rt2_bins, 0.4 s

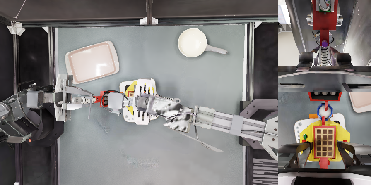R 105 37 111, 1 28 -96, 100 -5 0, 53. L 112 183 249, -6 -97 22, 100 -6 -1, 19. Camera 149 -1 773, -3 6 -100, 0 -100 -6

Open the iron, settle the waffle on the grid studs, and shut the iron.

0 127 128 127 127 128 127 71 128 128 128 128 128 128 193
